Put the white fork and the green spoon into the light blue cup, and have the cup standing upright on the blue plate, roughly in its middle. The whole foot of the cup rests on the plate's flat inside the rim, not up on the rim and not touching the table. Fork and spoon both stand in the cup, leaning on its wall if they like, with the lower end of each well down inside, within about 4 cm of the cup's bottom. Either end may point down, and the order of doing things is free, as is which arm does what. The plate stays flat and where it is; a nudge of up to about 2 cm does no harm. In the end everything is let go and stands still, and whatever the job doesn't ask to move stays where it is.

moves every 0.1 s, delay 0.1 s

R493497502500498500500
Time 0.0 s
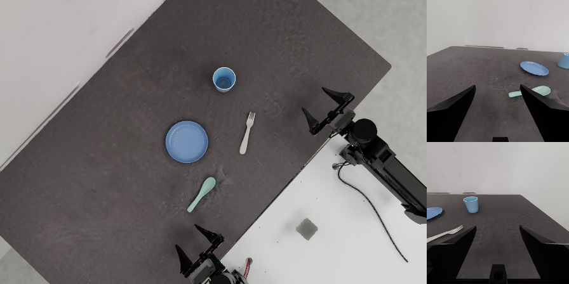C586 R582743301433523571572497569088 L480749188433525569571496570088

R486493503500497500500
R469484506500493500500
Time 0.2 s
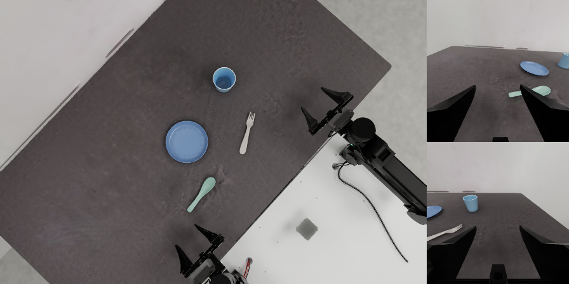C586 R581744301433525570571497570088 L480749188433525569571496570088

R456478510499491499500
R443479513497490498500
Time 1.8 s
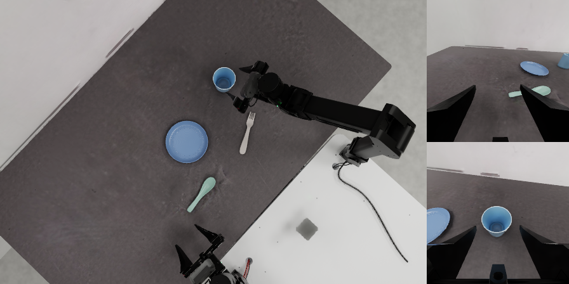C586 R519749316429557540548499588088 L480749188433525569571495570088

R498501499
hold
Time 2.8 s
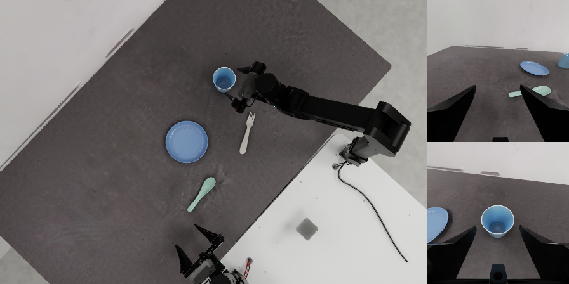C586 R517752316428558540548500588088 L480749188433525569571495570088

R483520508
R482516509
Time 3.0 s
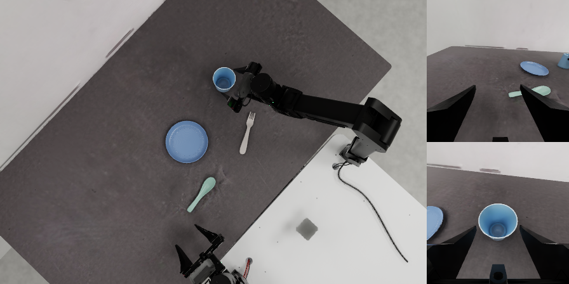C586 R514757317429558539548500588088 L480749188433525569571495570088

R486509507
R491506505
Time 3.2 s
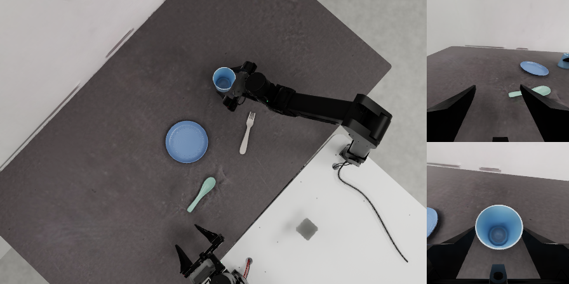C586 R511760319428558539548500588088 L480749188433525569571495570088

R496503503500500501461
R498502501500500500461
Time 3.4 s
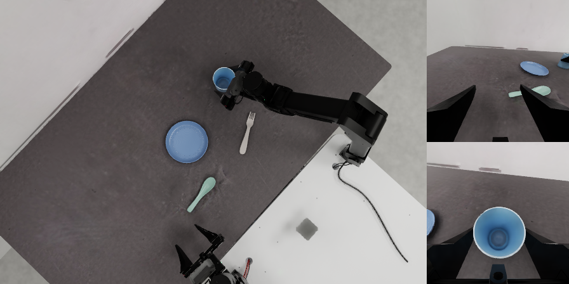C586 R509761320428557539548500588088 L480749188433525569571495570088

R500502501500500500476
R501502500499500500480
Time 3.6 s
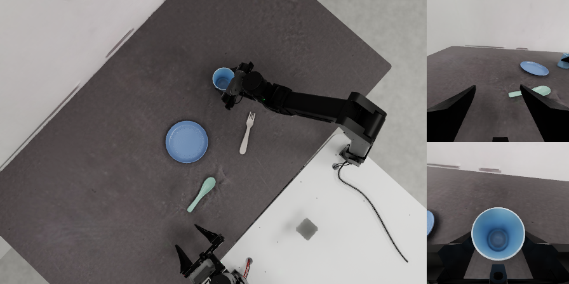C586 R509761320428557540548500588070 L480749188433525569571495570088

R501502500499500500480
R501502501500500499480
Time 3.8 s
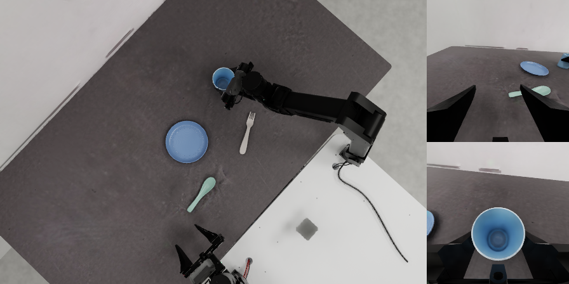C586 R509761320428557540548500588070 L480749188433525569571495570088

R501502500
R501502500
R501502500
R501502500
R501502500
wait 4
R500494499
R500485497
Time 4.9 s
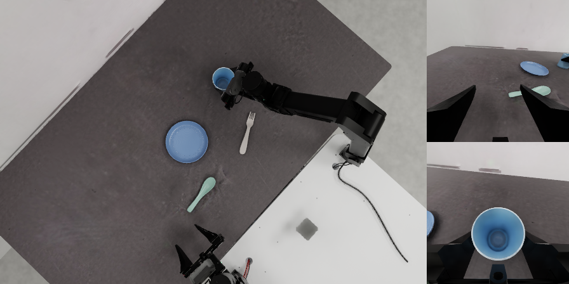C586 R509761320428557539548500588070 L480749188433525569571495570088

R490474481
R478463467
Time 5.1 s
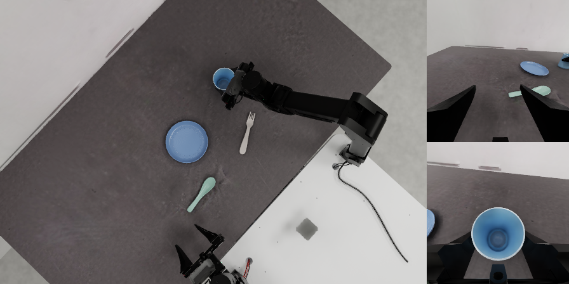C586 R509761320429559539548500588070 L480749188433525569571495570088

R466464449501497503490
R463472442500496503490
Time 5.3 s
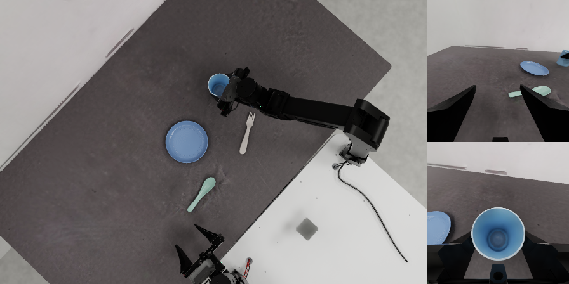C586 R504754311428559537546500589070 L480749188433525569571495570088

R461481436500488502490
R459485436500481502490
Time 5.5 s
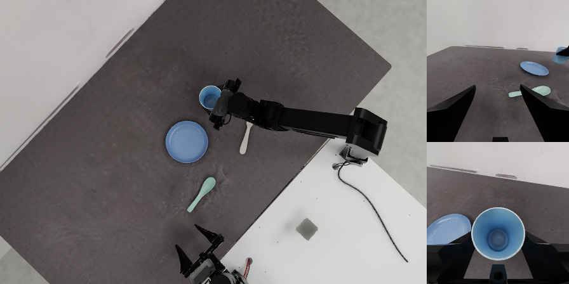C586 R496750298426558533541500591070 L480749188433525569571495570088

R460493436500477501490
R459496434501475502490
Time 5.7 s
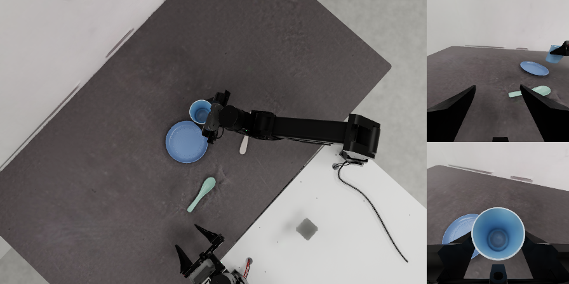C586 R489748287422558524529501596070 L480749188433525569571495570088

R467503445501481502490
R475508458500487502490
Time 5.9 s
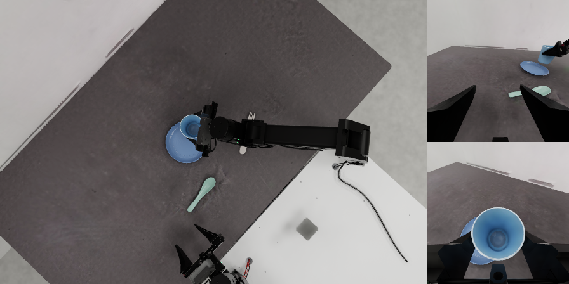C586 R481749274420559511514501599070 L480749188433525569571495570088

R485507480500494502490
R491503492501498503490
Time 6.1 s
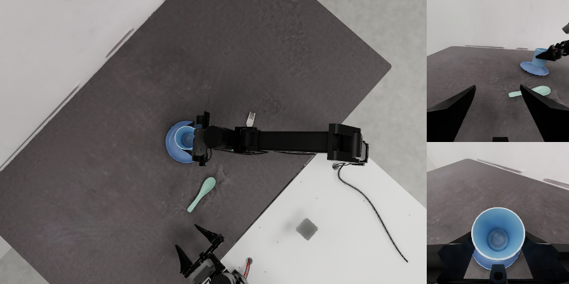C586 R478752268420559506508501600070 L480749188433525569571495570088

R494496498501500504490
R494493498501500504490
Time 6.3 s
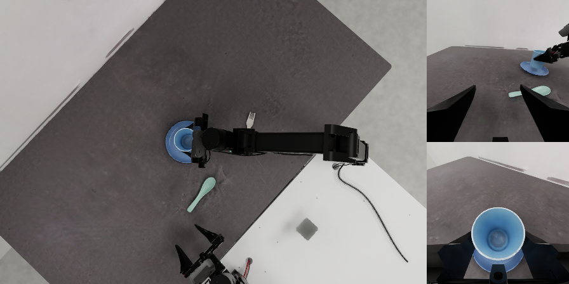C586 R477755267420560505507501600070 L480749188433525569571495570088

R495493498500499503490
R496493499500500503490
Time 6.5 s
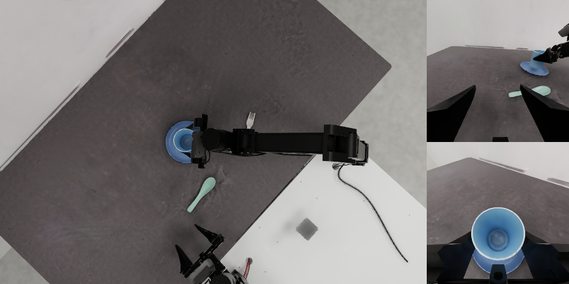C586 R477755266420559505506501600070 L480749188433525569571495570088

R496492499500500503490
R496492499501500503490
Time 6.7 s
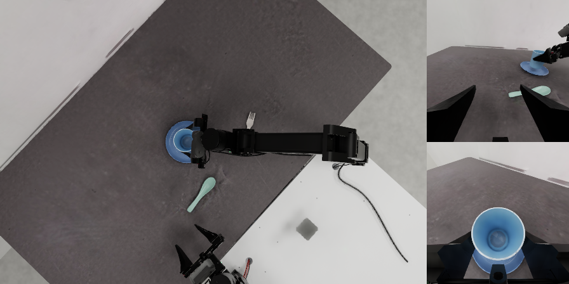C586 R477755266420559505506501600070 L480749188433525569571495570088

R497493499
R498495499
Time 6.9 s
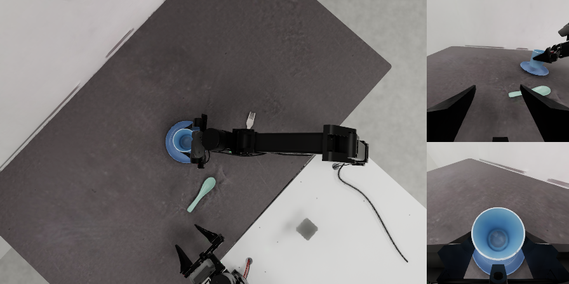C586 R476754266419559505506501600070 L480749188433525569571495570088

R499496500
R500497501
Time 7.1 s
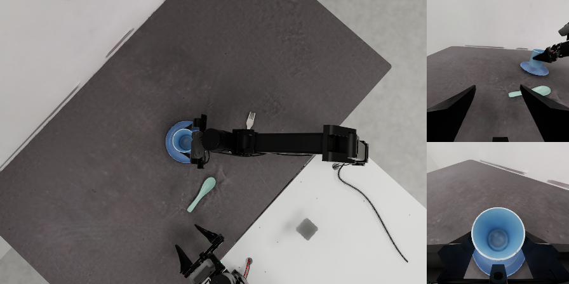C586 R476754266419558504506501600070 L480749188433525569571495570088

R500497501
R500498500
hold
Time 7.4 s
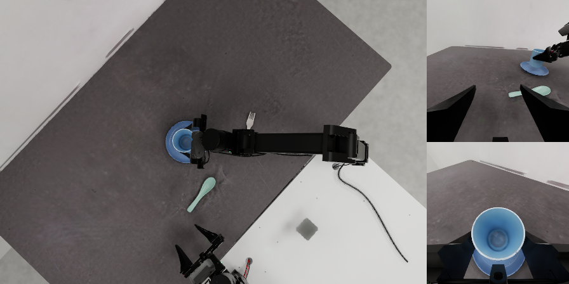C586 R476753266418558505506501600070 L480749188433525569571495570088

hold
hold
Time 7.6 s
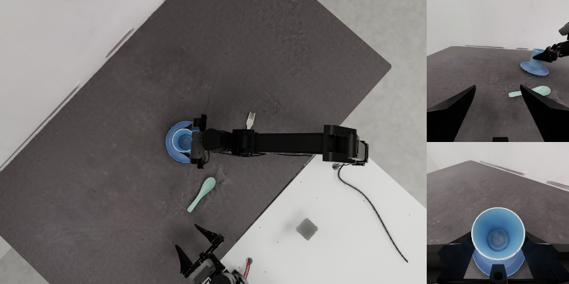C586 R476753266418557505506500600070 L480749188433525569571495570088

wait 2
R500505500
R500510500
R500516500
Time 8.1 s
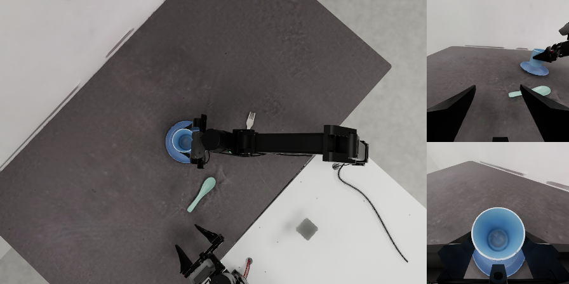C586 R476753266418557505506500600070 L480749188433525569571495570088

R500521500
R500519500
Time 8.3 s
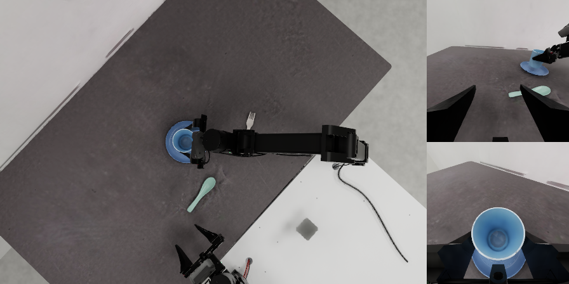C586 R476755266418556505506500600070 L480749188433525569571495570088

R500513500
R500508500499500500518
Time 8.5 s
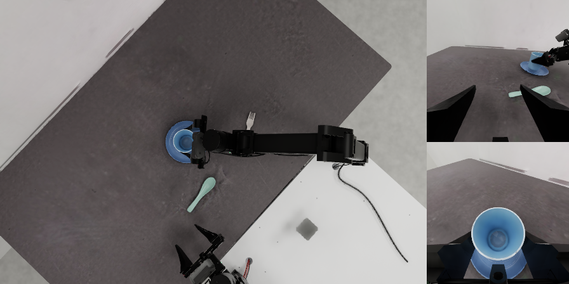C586 R476758266418557505506500600070 L480749188433525569571495570088

R500508500499500499518
R500508500499500499514
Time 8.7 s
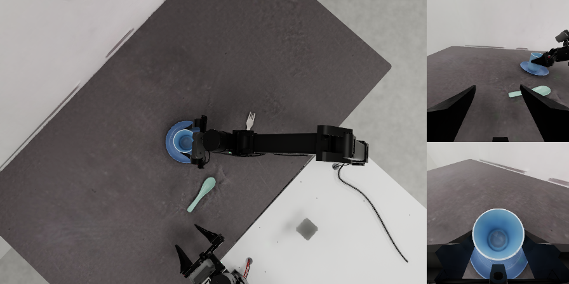C586 R476758266417556505506500600079 L480749188433525569571495570088

R501508500
R501507500
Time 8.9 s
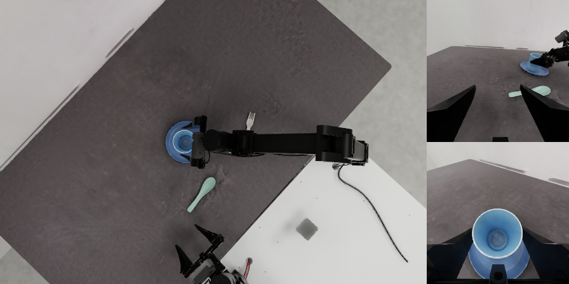C586 R476758266417556505506500600086 L480749188433525569571495570088

R501507500
R501507500
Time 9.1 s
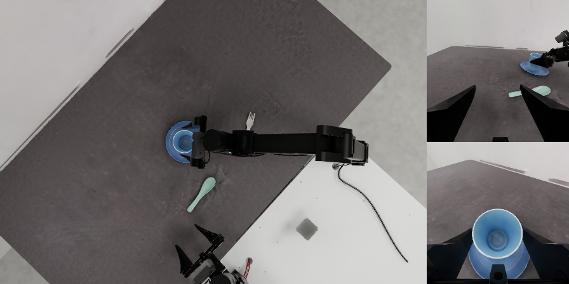C586 R476758266417556505506500600086 L480749188433525569571495570088

R501505500
R501503500
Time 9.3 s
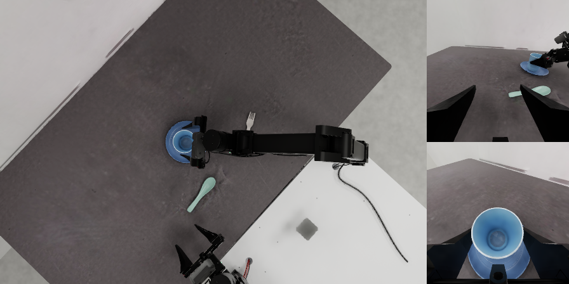C586 R476759266418556505506500600086 L480749188433525569571495570088

R501502500
R501502500
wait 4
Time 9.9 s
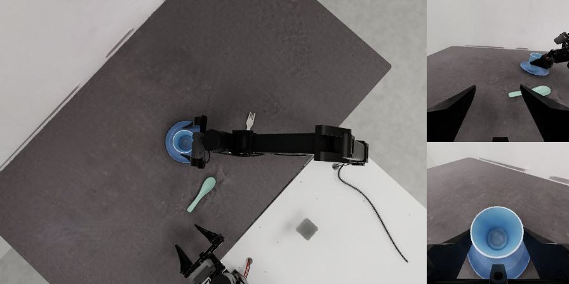C586 R476760266418557505506500600086 L480749188433525569571495570088

R508492500
R515484499
R532466498
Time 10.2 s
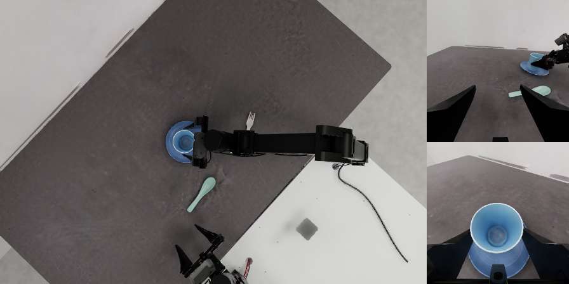C586 R477761266419558505506501600086 L480749188433525569571495570088

R545455497499501501500
R548464497488513492492
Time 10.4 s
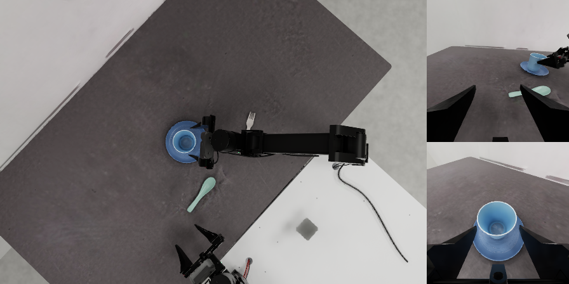C586 R485754266419558505507501600086 L480749188433525569571495570088

R546477497478524483492
R544494497474535477486
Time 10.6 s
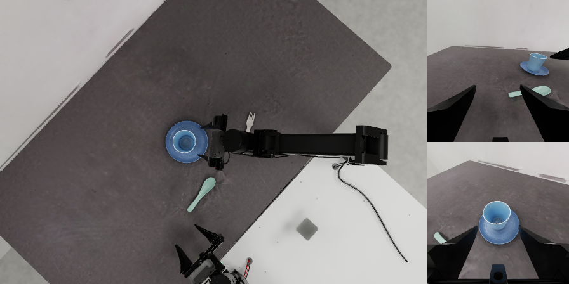C586 R492747265420560505511506599084 L480749188433525569571495570088

R542501498474541476490
R542507499478545477485
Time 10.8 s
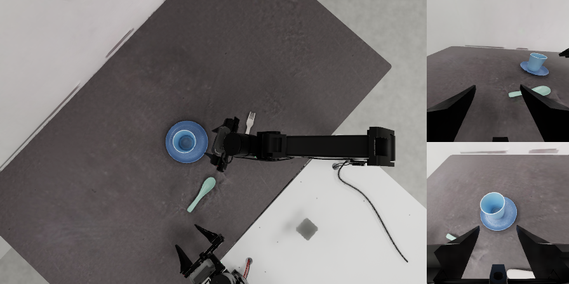C586 R501745264434575510539521590073 L480749188433525569571495570088

R542510501483548478489
R543516501490550479484
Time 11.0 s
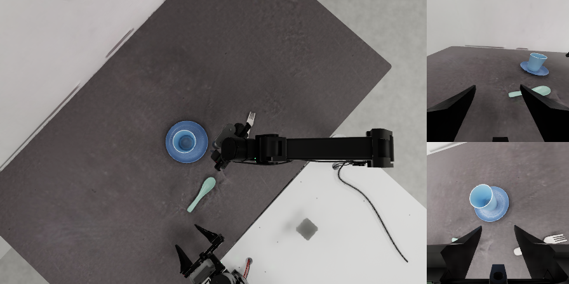C586 R508746263449585516565525572063 L480749188433525569571495570088

R542517502495551481489
R540520503502551484487
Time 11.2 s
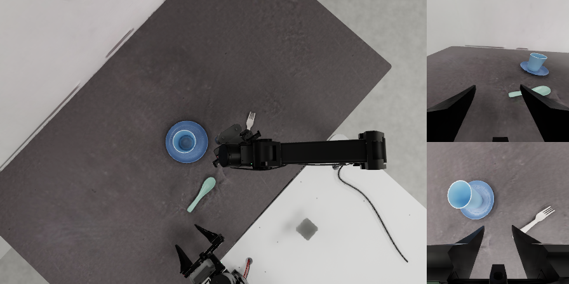C586 R515749262467592523586519547053 L480749188433525569571495570088

R538521505508551486492
R534524506512544490500
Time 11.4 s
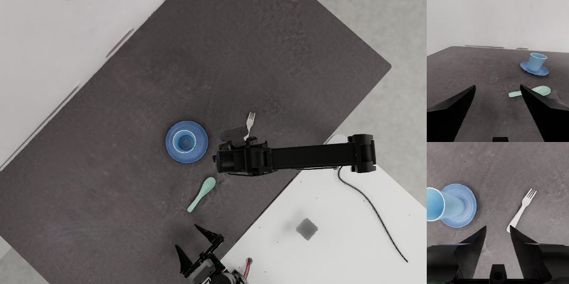C586 R521753262485594531598509518045 L480749188433525569571495570088

R531525508514537493500
R519520509511523497500
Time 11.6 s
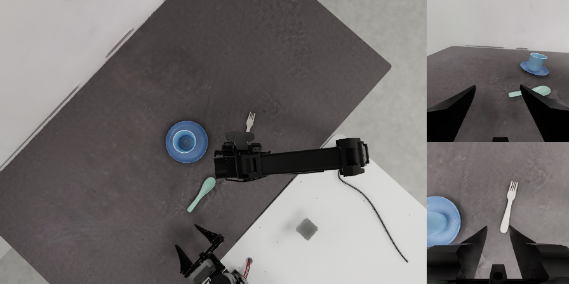C586 R527759262501592539600503492043 L480749188433525569571495570088

R511516508507513498500
R505506506505505499500
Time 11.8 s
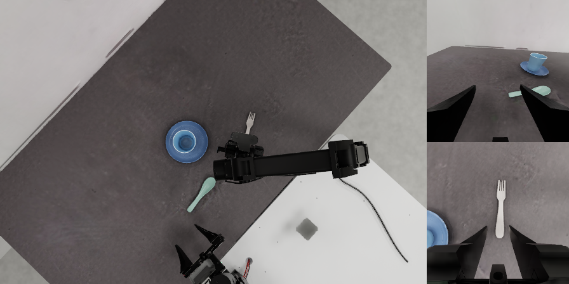C586 R530763263508590543598502478043 L480749188433525569571495570088

R503500505504501499500
R503497504503500499500
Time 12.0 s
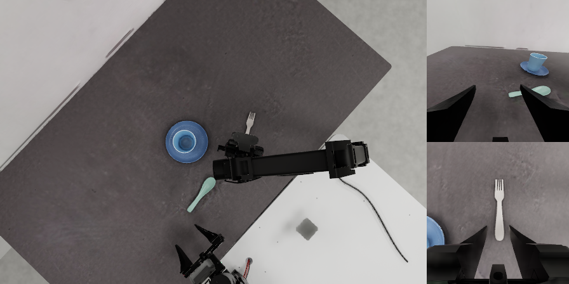C586 R530765263509590543597502475043 L480749188433525569571495570088

R503497503
R503497503
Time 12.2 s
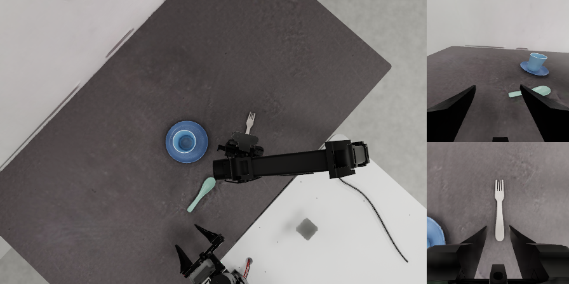C586 R530765263509589544597502475043 L480749188433525569571495570088

R503497503
R503497503
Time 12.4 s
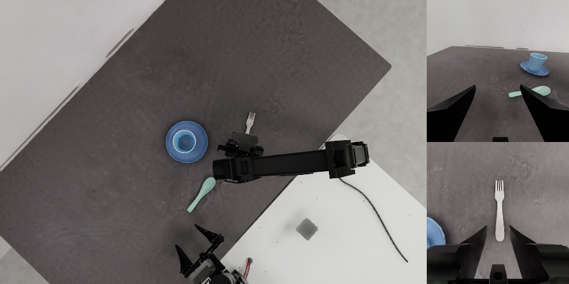C586 R530765264509589544597502475043 L480749188433525569571495570088

R502498502
hold
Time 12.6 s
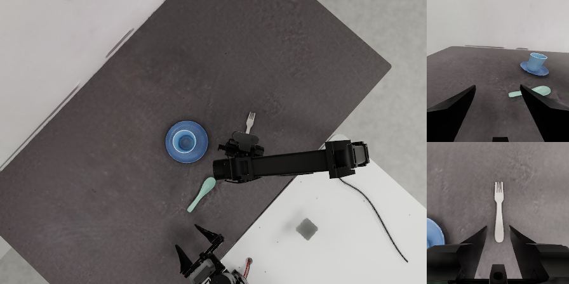C586 R531764264510589545597502475043 L480749188433525569571495570088

hold
hold
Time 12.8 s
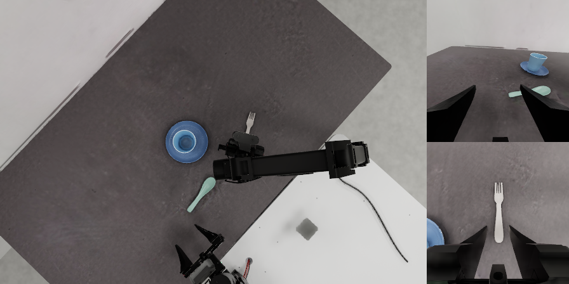C586 R531764264510588546597501475043 L480749188433525569571495570088

hold
R501505501
R501510502
R501515504
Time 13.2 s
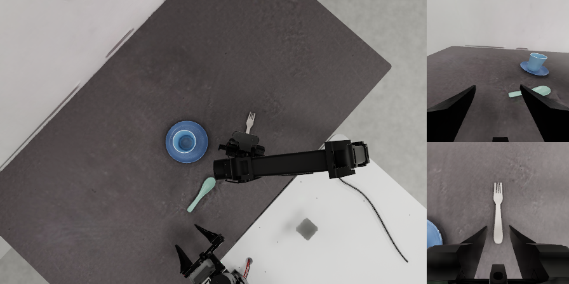C586 R531765264511588546597501475043 L480749188433525569571495570088

R500519505
R499516504
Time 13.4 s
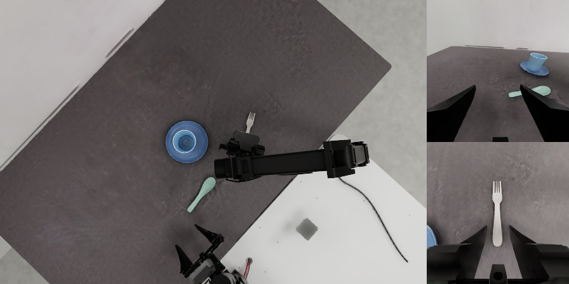C586 R532768265511588546597501475043 L480749188433525569571495570088

R498512503
R498507502500499500460
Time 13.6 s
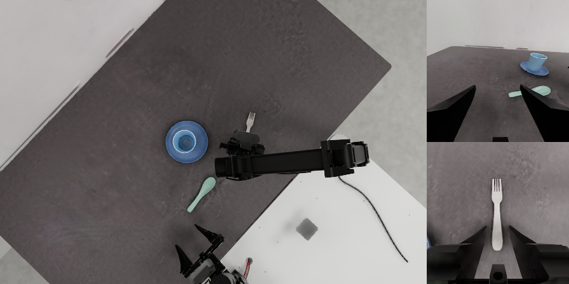C586 R532771266510588546597502475043 L480749188433525569571495570088

R499505501500499500460
R499503501500499500472
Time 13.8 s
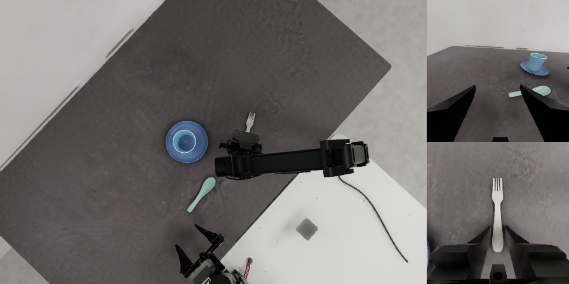C586 R532771266510588546597502475023 L480749188433525569571495570088

R499503500500500500482
R499503500500500500482
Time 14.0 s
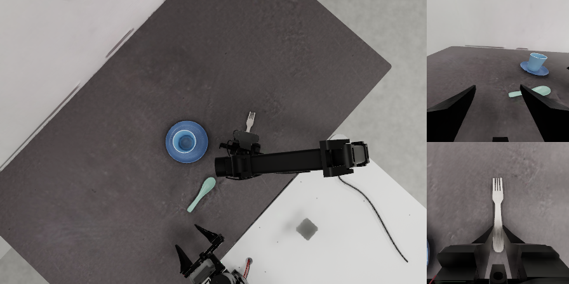C586 R532771266510588546597502476018 L480749188433525569571495570088

R499503500499500500482
R499503500
R499503500
R499503500
R500502500
R500502500
R501502499
R501502499
R501502499
R501502499
R500491499
R499481499
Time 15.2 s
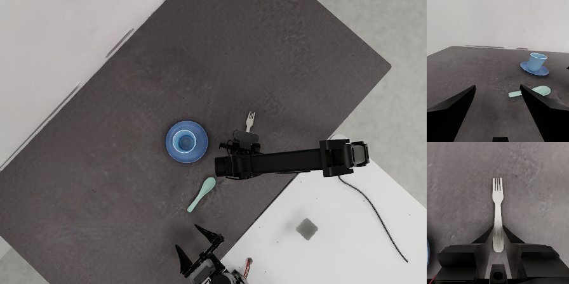C586 R532771266510588546597502476018 L480749188433525569571495570088

R492459499496505503490
R487440499494509506490
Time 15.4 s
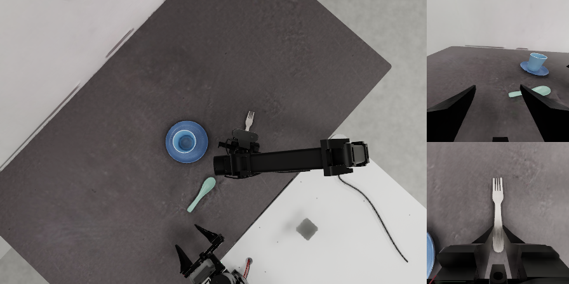C586 R530768266510589544597502475018 L480749188433525569571495570088

R482437500485519515490
R482443499477526521490
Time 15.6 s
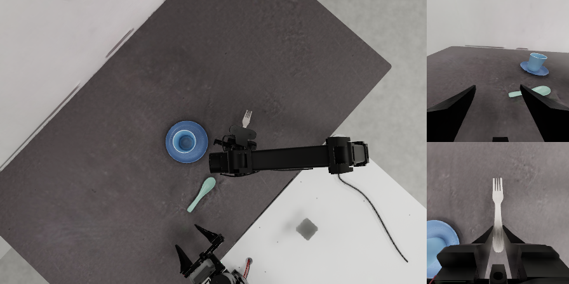C586 R526758266506592538594507468018 L480749188433525569571495570088

R478449498472530524490
R475452497471530525490
